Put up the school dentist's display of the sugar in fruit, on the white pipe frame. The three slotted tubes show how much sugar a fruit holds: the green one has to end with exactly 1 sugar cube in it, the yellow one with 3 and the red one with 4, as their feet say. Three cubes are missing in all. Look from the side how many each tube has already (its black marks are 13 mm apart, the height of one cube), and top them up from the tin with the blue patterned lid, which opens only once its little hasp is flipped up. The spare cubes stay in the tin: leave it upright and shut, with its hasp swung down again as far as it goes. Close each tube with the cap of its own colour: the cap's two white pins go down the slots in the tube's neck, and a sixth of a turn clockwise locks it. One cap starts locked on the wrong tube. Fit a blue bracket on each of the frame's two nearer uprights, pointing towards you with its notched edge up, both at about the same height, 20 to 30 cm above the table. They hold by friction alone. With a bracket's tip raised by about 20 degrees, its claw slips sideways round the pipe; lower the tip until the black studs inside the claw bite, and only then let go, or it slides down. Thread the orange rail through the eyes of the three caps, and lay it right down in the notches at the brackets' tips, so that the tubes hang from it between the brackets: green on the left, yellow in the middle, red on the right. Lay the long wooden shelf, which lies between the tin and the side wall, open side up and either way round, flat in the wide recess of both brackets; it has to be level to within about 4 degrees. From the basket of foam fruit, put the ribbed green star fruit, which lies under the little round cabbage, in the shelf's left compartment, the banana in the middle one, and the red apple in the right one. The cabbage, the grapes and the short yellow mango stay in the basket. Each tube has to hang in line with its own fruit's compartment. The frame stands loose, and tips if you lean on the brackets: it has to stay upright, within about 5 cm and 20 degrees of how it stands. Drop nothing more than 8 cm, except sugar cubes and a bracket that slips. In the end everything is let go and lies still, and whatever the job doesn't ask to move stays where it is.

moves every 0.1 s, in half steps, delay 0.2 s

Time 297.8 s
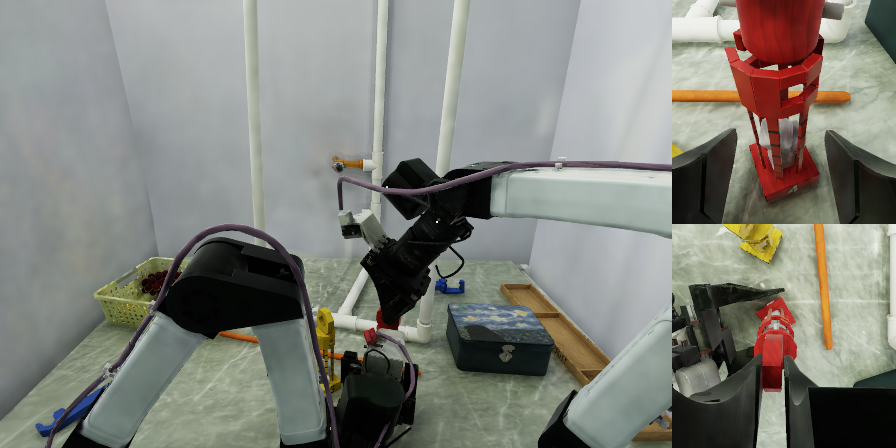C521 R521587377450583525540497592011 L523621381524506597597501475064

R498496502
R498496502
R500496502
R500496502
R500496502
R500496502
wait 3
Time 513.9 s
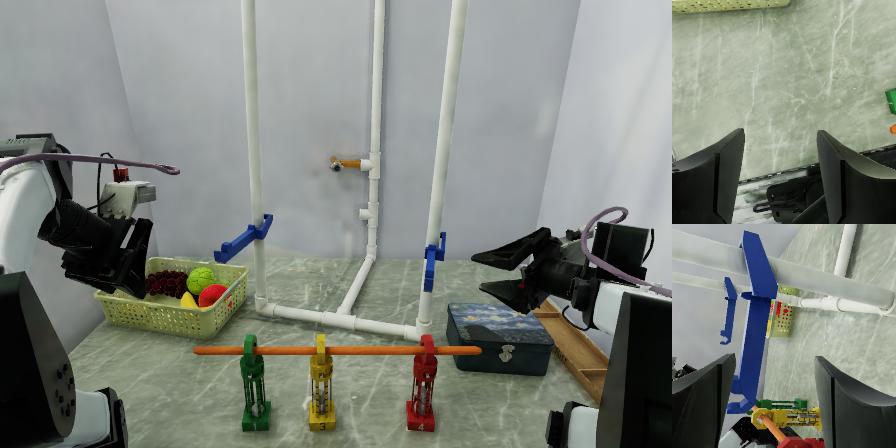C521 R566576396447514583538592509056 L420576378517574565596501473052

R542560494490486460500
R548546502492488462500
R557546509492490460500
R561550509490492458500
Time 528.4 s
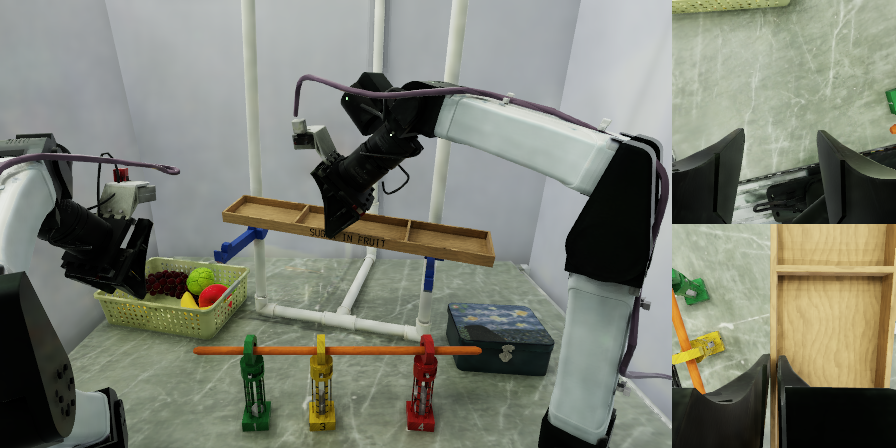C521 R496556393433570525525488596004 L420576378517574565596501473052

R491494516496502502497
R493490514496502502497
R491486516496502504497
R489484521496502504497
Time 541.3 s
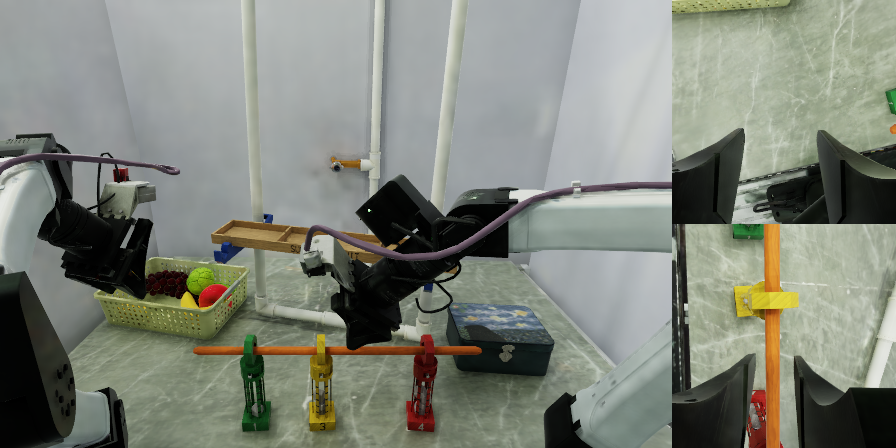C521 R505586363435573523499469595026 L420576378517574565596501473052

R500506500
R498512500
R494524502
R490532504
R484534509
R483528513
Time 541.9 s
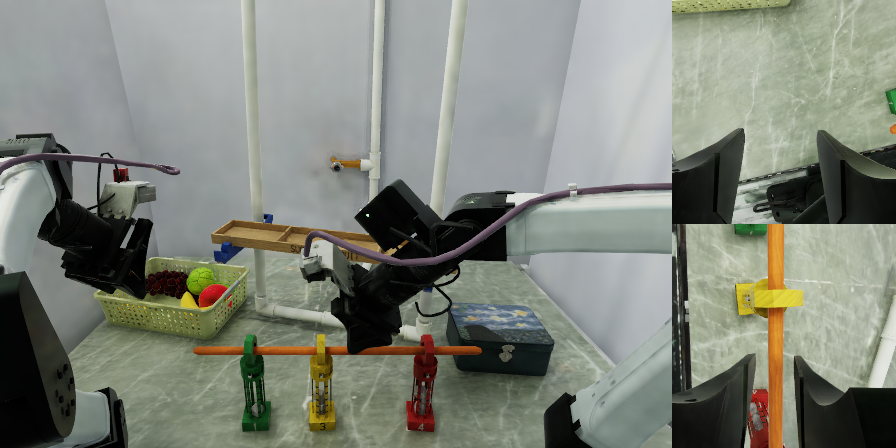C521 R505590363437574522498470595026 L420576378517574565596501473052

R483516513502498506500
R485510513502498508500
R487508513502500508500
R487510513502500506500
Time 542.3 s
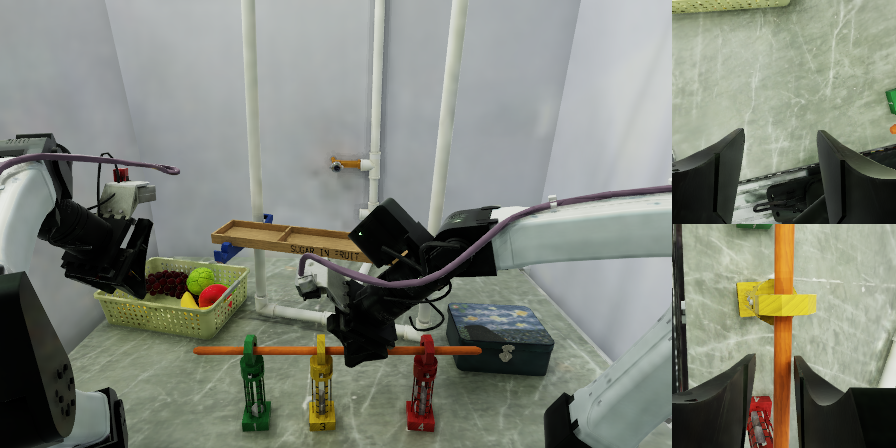C521 R504594363438575521497470595026 L420576378517574565596501473052

R489512513
R489506513
R493506512
R493506512
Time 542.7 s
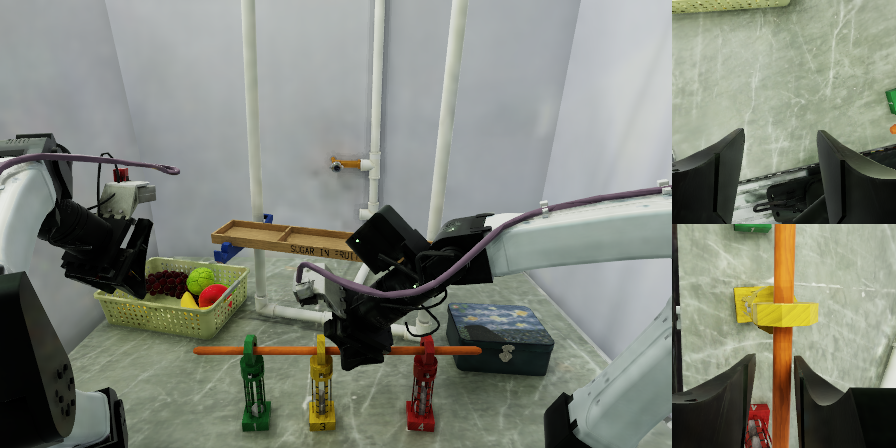C521 R503597364437574522497469595026 L420576378517574565596501473052

R494506510
R494502508
R496498508
R496496508
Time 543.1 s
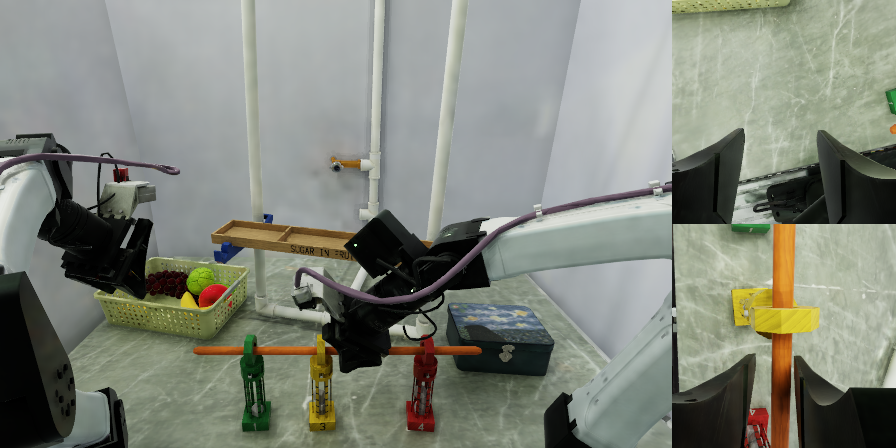C521 R502598365437574522497469595026 L420576378517574565596501473052

R496496508
R496496506
R498498504
hold
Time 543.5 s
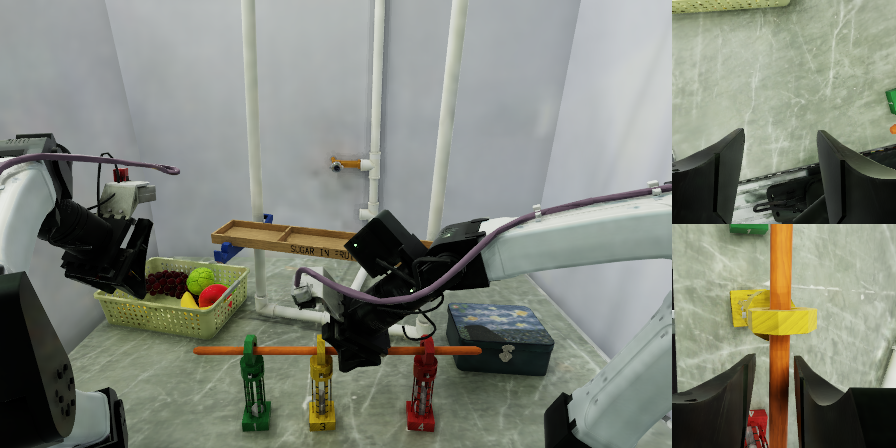C521 R502598365436574523498468595026 L420576378517574565596501473052

hold
R498500498498498502474
R498498498498500500474
R500498500500500500484
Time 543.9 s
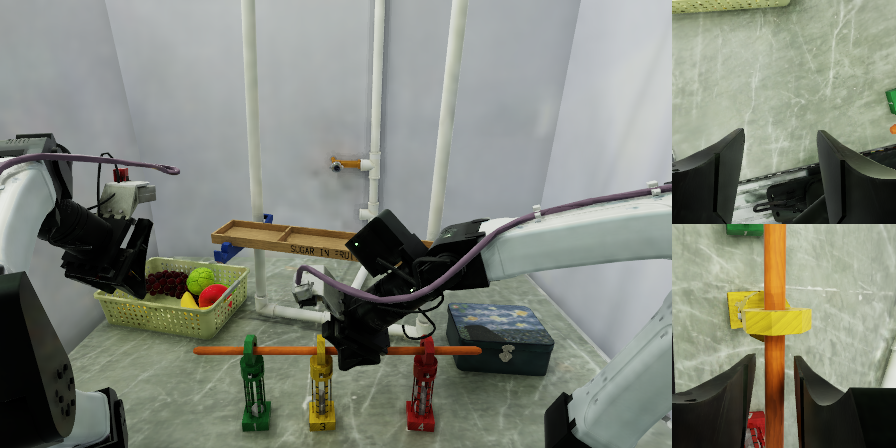C521 R502598366436573522498469595016 L420576378517574565596501473052

R502500498500500500489
R500500498500500500489
R500500498500500500488
hold
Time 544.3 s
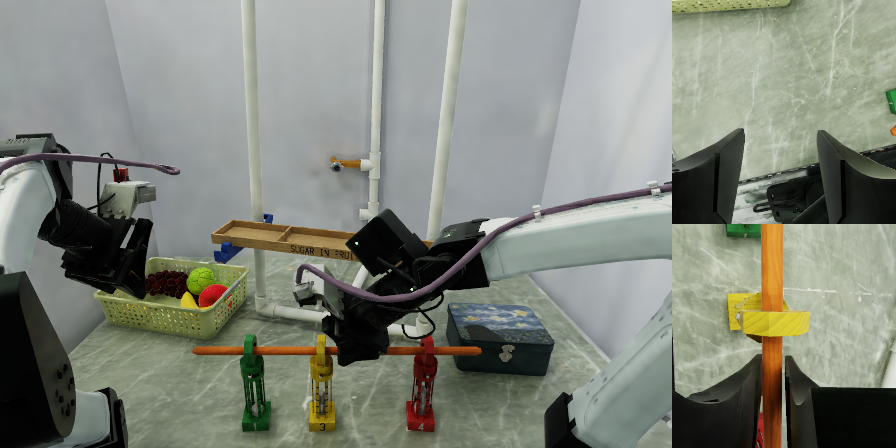C521 R502598366435573522498469595012 L420576378517574565596501473052

hold
R502500498
hold
R504498498498500498490
R506496498
R506486498
R506476496498500496490
R500464500498502498490
R492452502500504500490
R476450509500508502490
R463456514500512502490
R449458521502514502490
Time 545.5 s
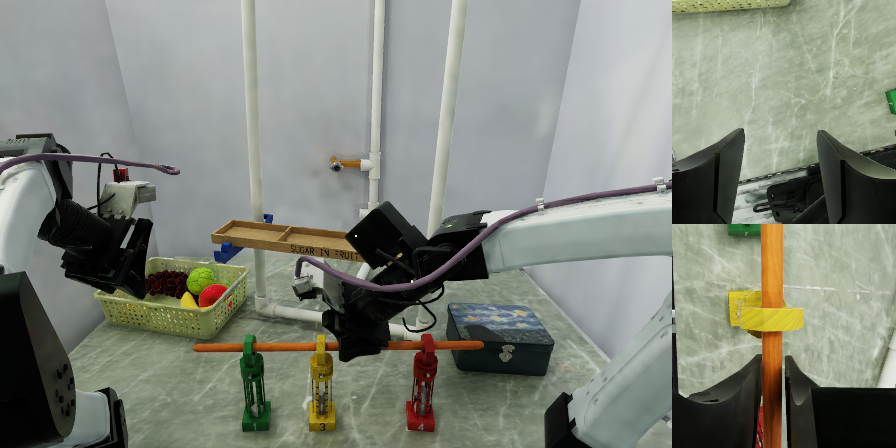C521 R502595366436574522498470595012 L420576378517574565596501473052

R439452525504516504490
R439444531504518506490
R444438535506520506490
R454432538506520508490
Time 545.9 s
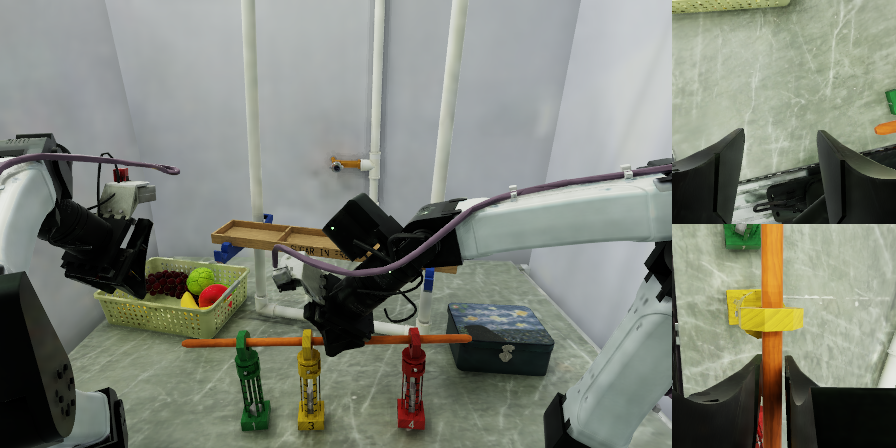C521 R495593367440577522500472596012 L420576378517574565596501473052

R462426540506520508490
R474420543506518508490
R484418547506518508490
R498418550506516508490
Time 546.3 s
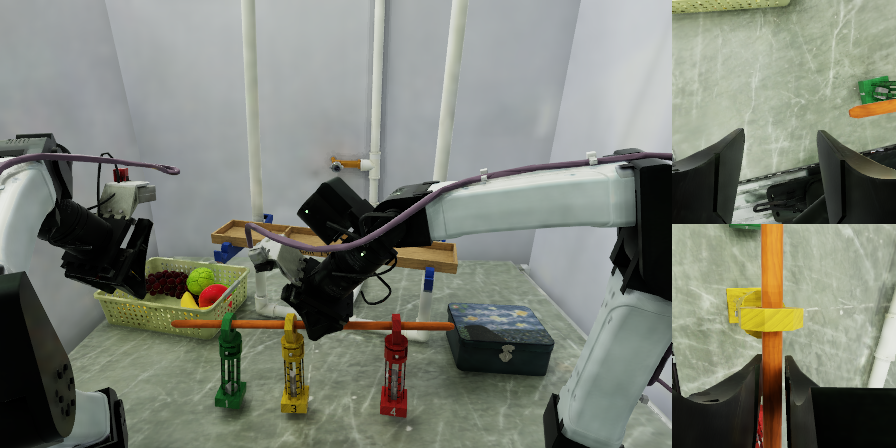C521 R489587371442577526506472596012 L420576378517574565596501473052

R509422558506518506490
R513426563506518506490
R513428563506516506490
R511438560506514508490
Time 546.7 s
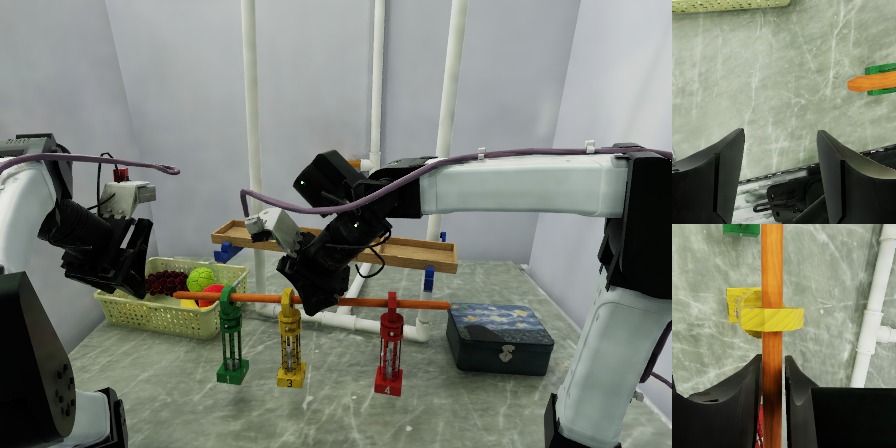C521 R489580376443577529511472595012 L420576378517574565596501473052

R509446552506512508490
R504454544508508508490
R500456534508504508490
R495458530508504508490
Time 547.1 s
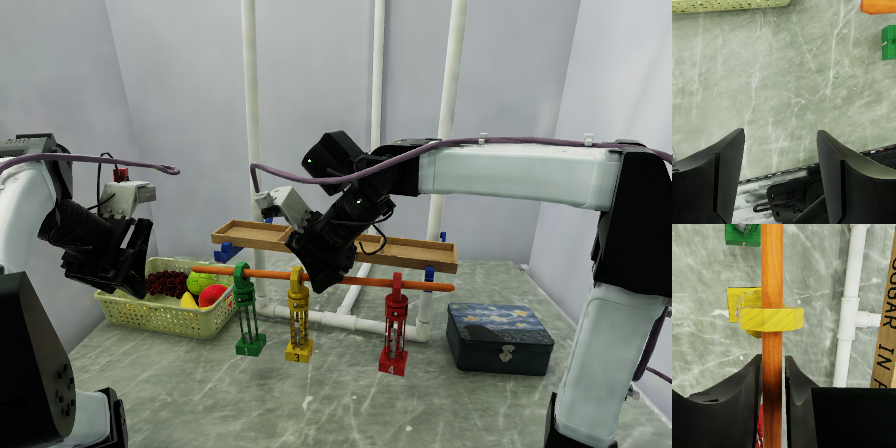C521 R493576384446577534519472594012 L420576378517574565596501473052

R493456530508504510490
R492454532508504510490
R492454534510504509490
R492456532510502509490
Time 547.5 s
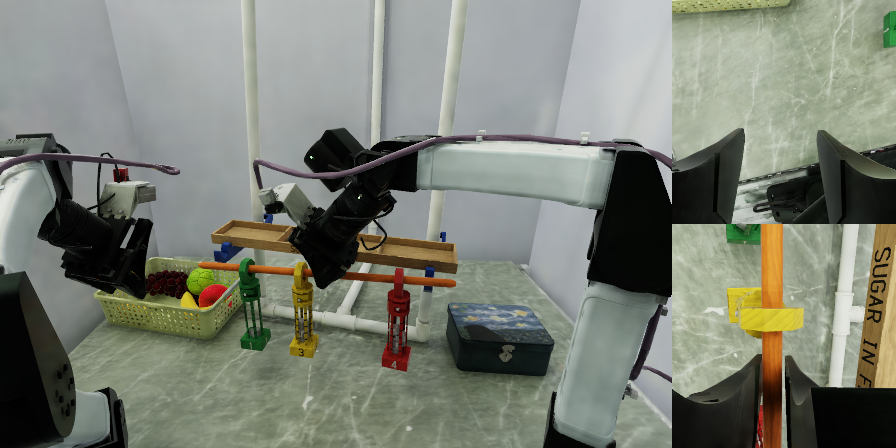C521 R493575386447577535521472594012 L420576378517574565596501473052

R491458528510502509490
R491458524510502509490
R491458520508502510490
R489458519509500512490
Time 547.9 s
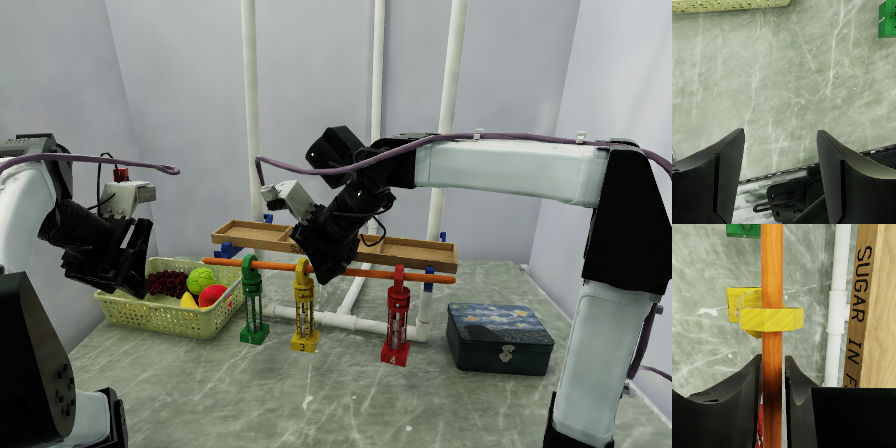C521 R494575388447577536522472593012 L420576378517574565596501473052

R491458518509500512490
R491458516510500509490
R489458517510500509490
R489462515510500509490
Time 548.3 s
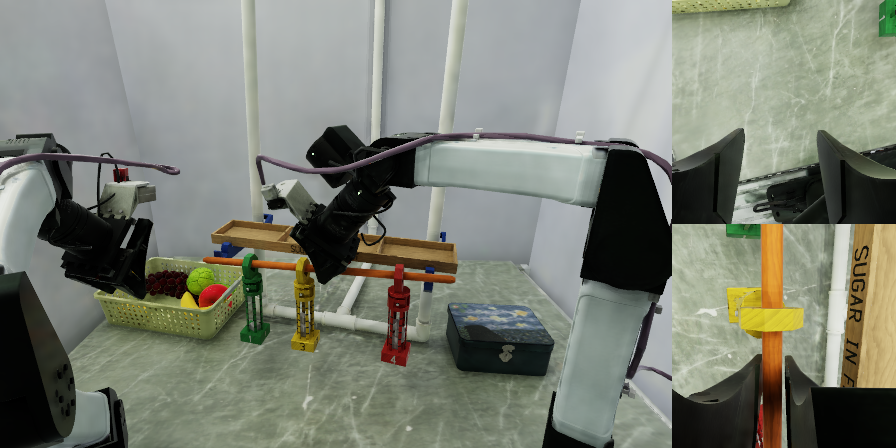C521 R494574389447577536522472593012 L420576378517574565596501473052

R493474512506500508490
R496488508
R498492506
R496492504
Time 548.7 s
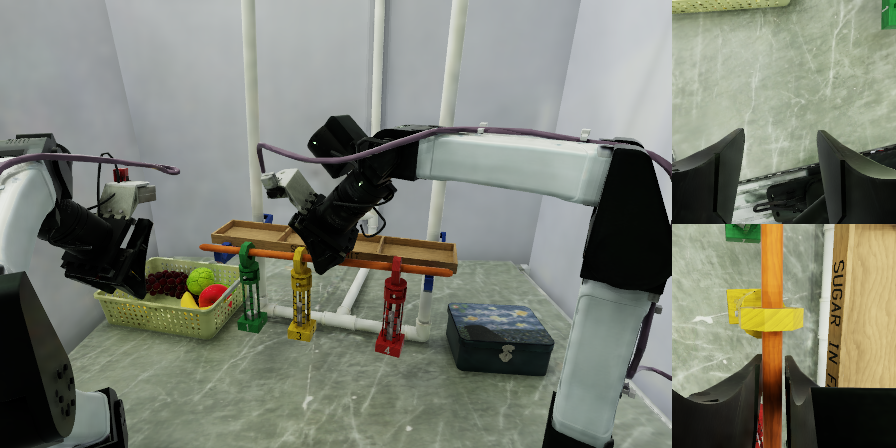C521 R493571390445574538523470593012 L420576378517574565596501473052

R496492502
R496492502
R496494500
R498496500
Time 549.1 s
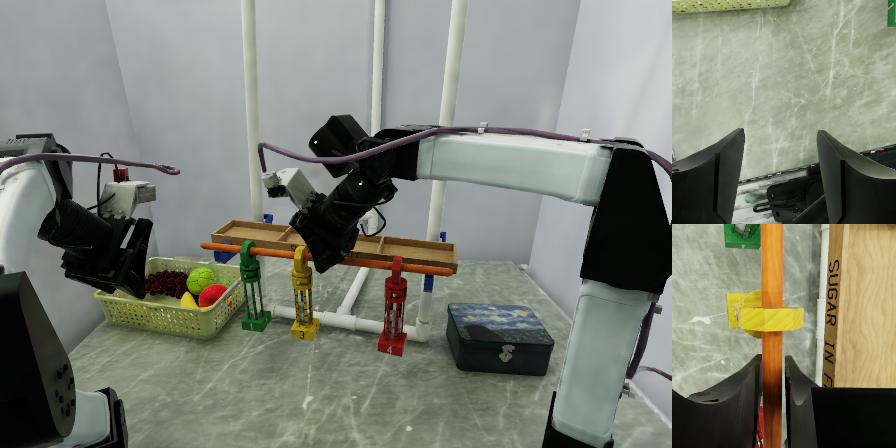C521 R493570391444574538523470593012 L420576378517574565596501473052

hold
hold
hold
hold
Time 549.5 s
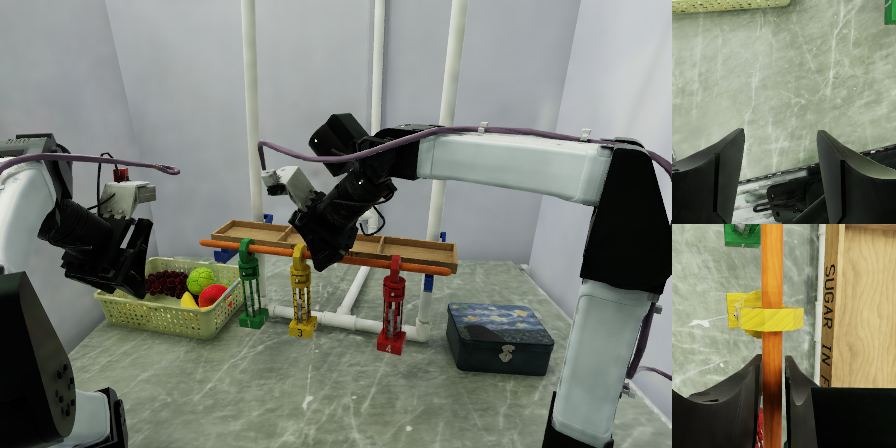C521 R492570391444573538523470592012 L420576378517574565596501473052

hold
hold
hold
hold
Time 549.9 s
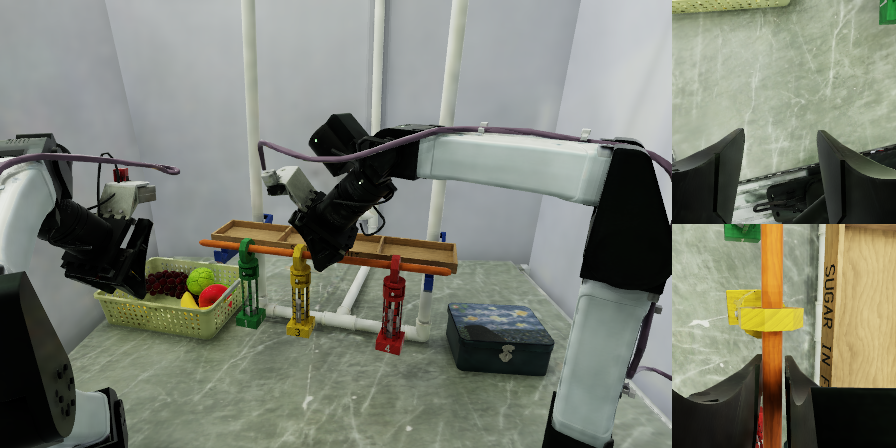C521 R492570391444573538523470592012 L420576378517574565596501473052

hold
hold
hold
hold
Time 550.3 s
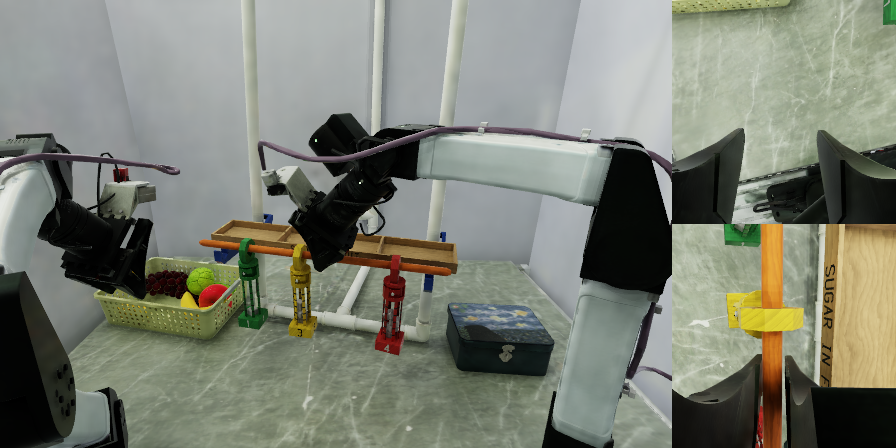C521 R492570391444573538523470592012 L420576378517574565596501473052

hold
hold
hold
hold
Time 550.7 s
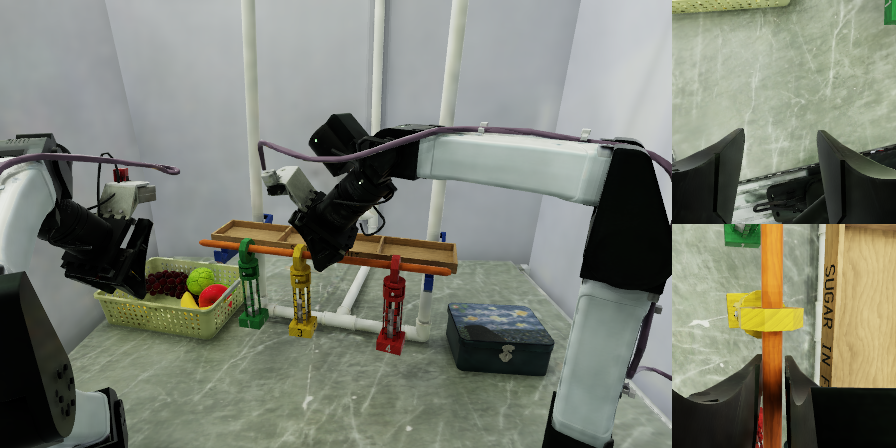C521 R492570391444573538523470592012 L420576378517574565596501473052

hold
hold
hold
hold
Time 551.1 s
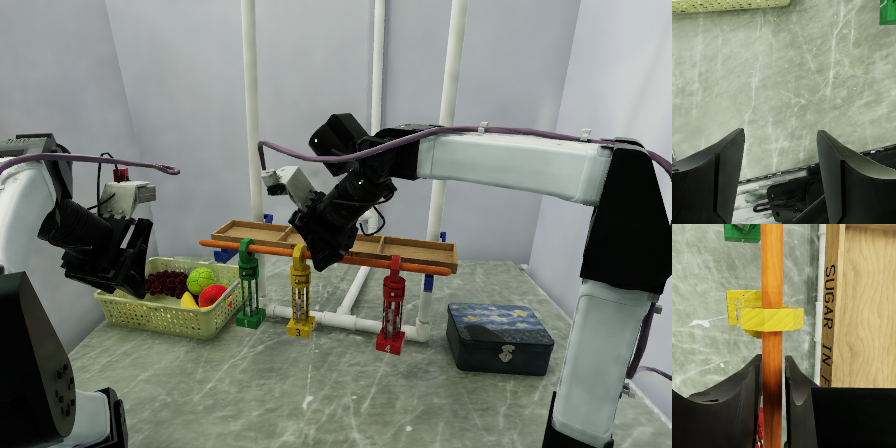C521 R492570391444573538523470592012 L420576378517574565596501473052

hold
hold
hold
hold
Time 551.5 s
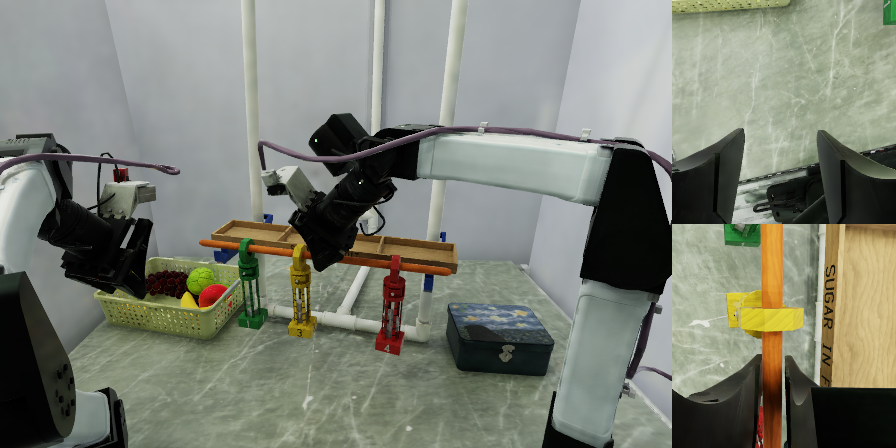C521 R492570391444573538523470592012 L420576378517574565596501473052

hold
hold
hold
hold
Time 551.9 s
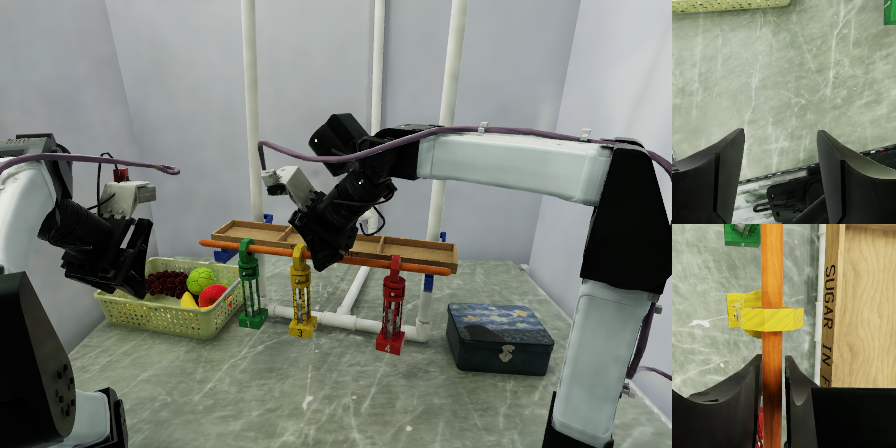C521 R492570391444573538523470592012 L420576378517574565596501473052

hold
hold
hold
hold
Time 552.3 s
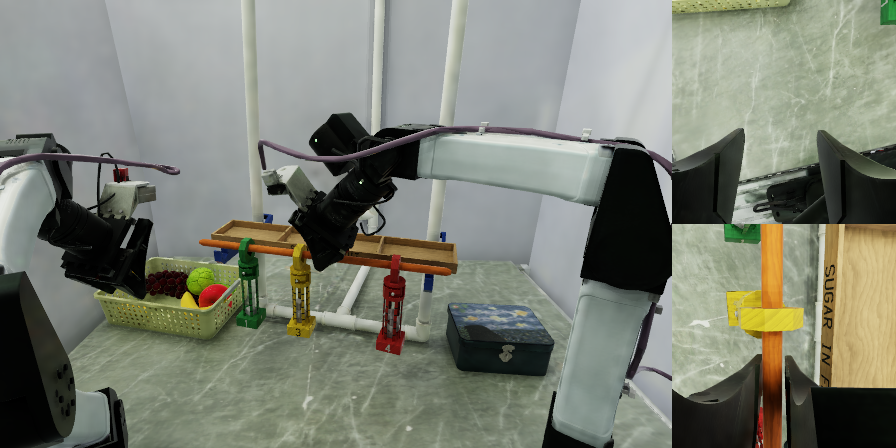C521 R492570391443573538523470592012 L420576378517574565596501473052

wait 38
R502500502
R502500504
R504500508
R507502512
R509502516
R509502518
R507502516
R505502512
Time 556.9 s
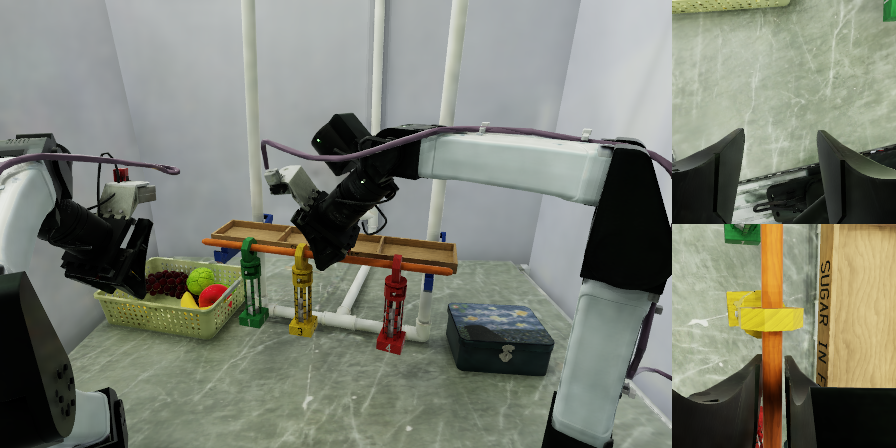C521 R494570392444573538524470592012 L420576378517574565596501473052

R502502508
R500502506
R500500506
R498500506
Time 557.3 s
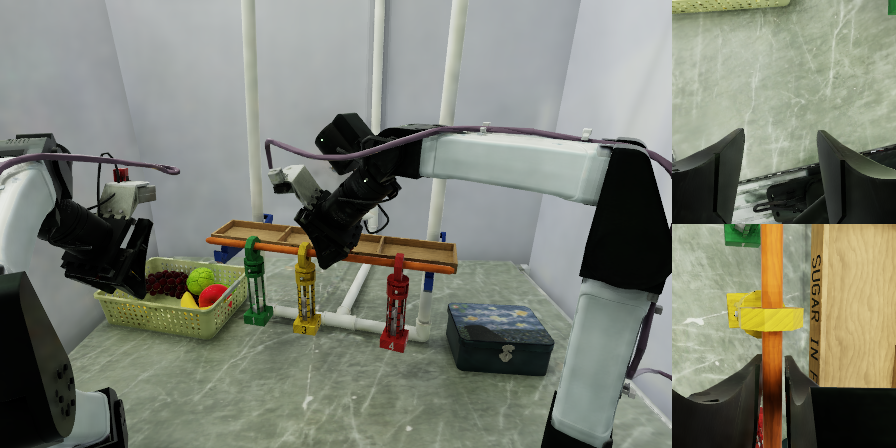C521 R494570393444573538524470592012 L420576378517574565596501473052

R498500506
R498500504
hold
hold
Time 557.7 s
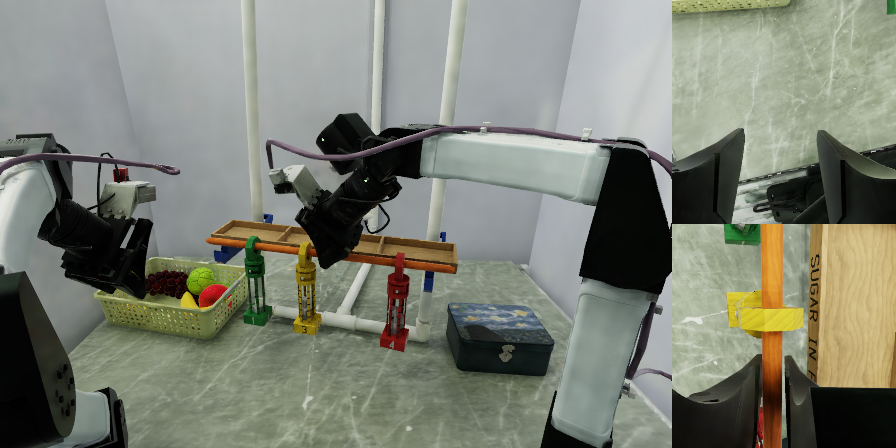C521 R495570394444573538524470592012 L420576378517574565596501473052

hold
hold
hold
hold
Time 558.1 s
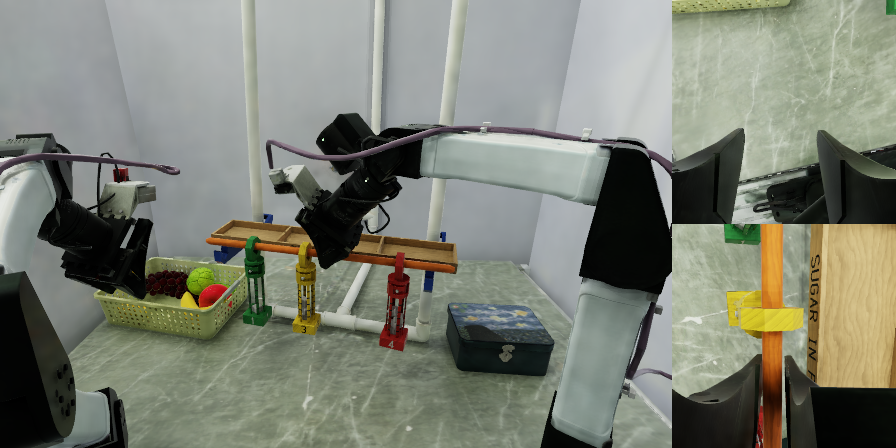C521 R495570394444573538523470592012 L420576378517574565596501473052

hold
hold
hold
hold
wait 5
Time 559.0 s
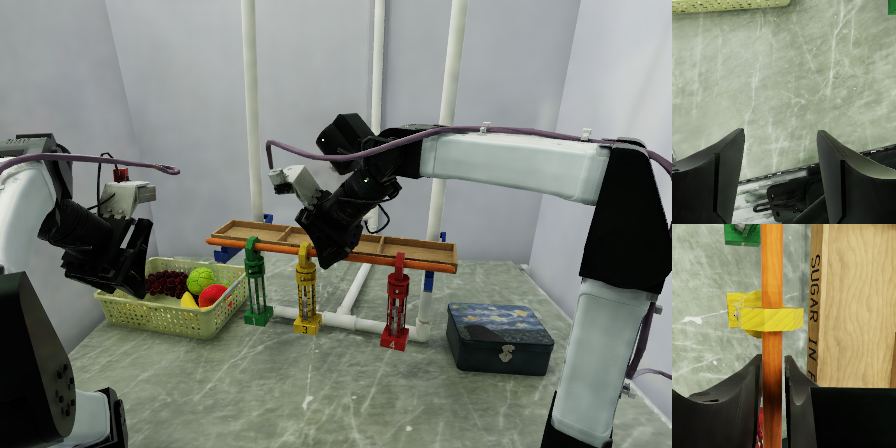C521 R494570394444573538523470593012 L420576378517574565596501473052

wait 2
R498498502
R498500504
R496502506
R496504508
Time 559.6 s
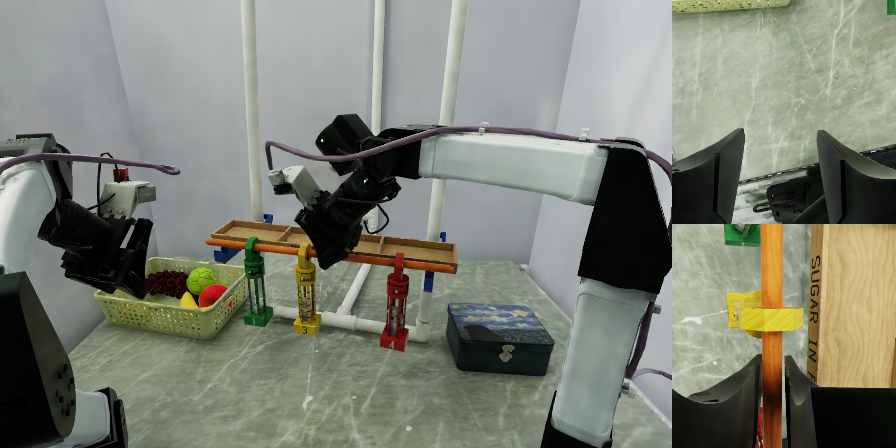C521 R494570394444573538523470592012 L420576378517574565596501473052

R496506506
R496506506
R496510502
R498514500
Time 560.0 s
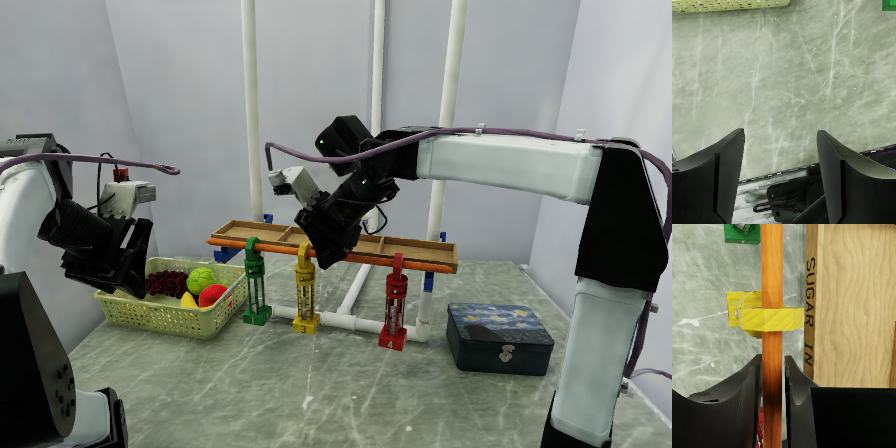C521 R494571395444573538524470592012 L420576378517574565596501473052

R498520500
R500528498
R504536496
R506542494
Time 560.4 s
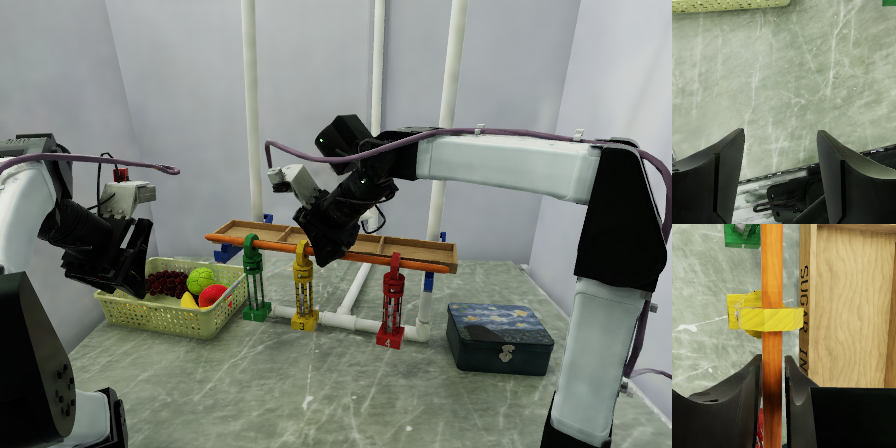C521 R493570396443572540525469592012 L420576378517574565596501473052

R508540494
R506536494
R506530494
R506528494
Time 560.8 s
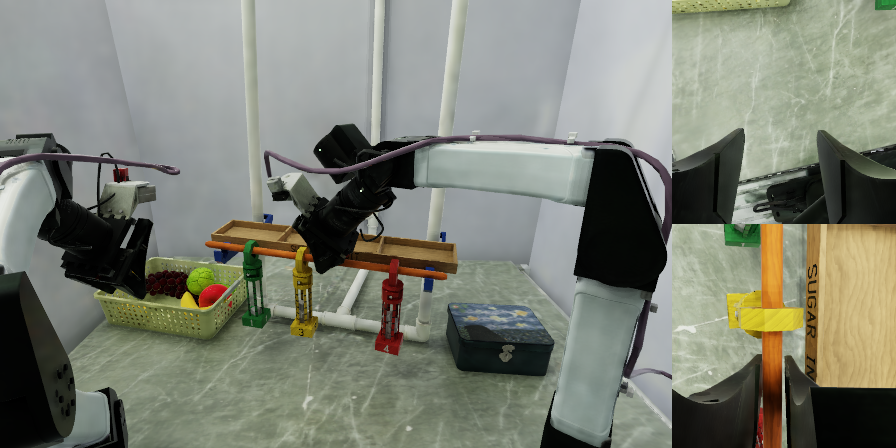C521 R493574396443572539524470592012 L420576378517574565596501473052

R508524494
R510520494
R512516493
R512514493
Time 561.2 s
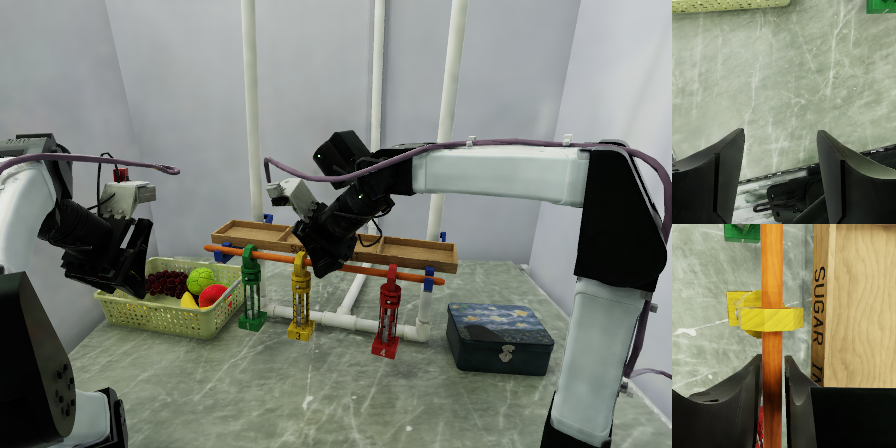C521 R492576396442572538524470592012 L420576378517574565596501473052

R512514493
R512516493
R512512493
R510506494
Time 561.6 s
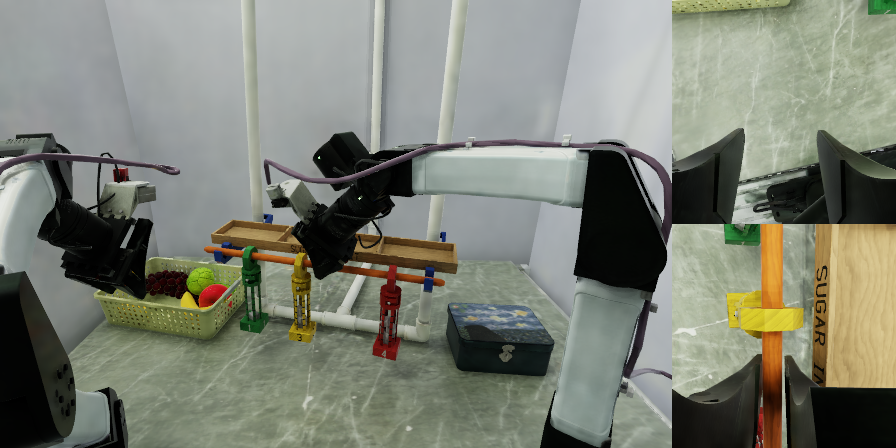C521 R492577396443573538524470592012 L420576378517574565596501473052

R510506496
R510506496
R510506494
R508506494
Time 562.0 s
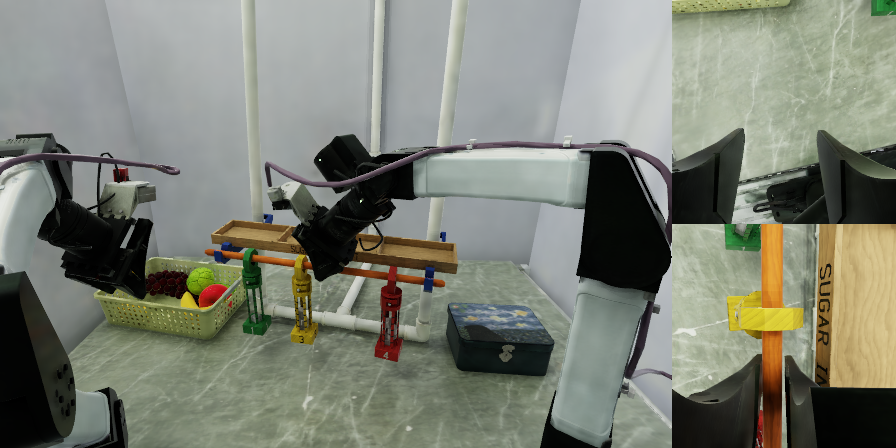C521 R492577396442572538523470592012 L420576378517574565596501473052

R508504496
R506504496
R506504496
R506504496
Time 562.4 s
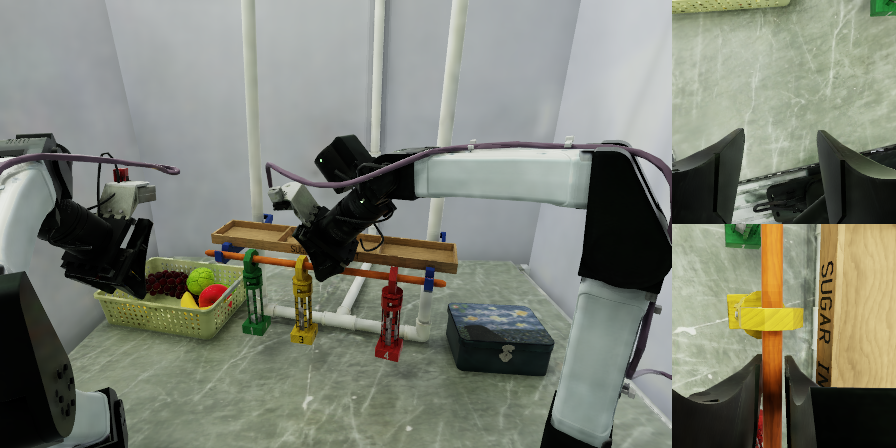C521 R493577396442572538523470592012 L420576378517574565596501473052

R506504496
R506504496
R504504496
R504504496
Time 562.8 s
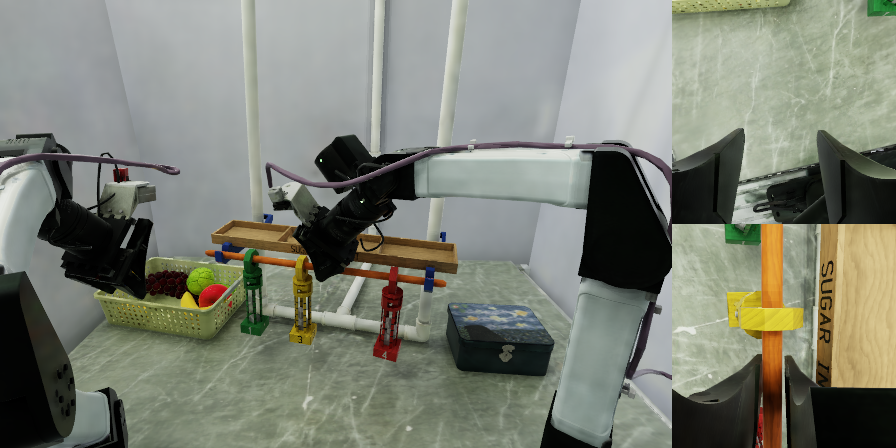C521 R493577396442572538523469592012 L420576378517574565596501473052

R502504498
R502504498
R502504498
R502504498
